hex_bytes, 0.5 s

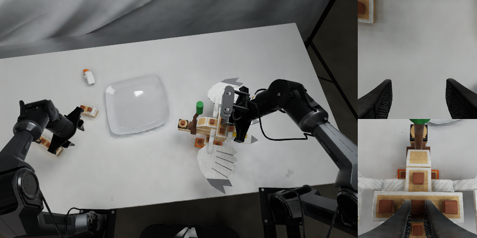R 105 665 281, -49 87 9, 19 0 98, 13. L -400 757 274, -4 100 6, 44 -4 90, 52. Camera 840, -5 92 40, 100 6 0

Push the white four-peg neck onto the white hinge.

7FB803809800800800FFF9E261D85E8399298B37AA
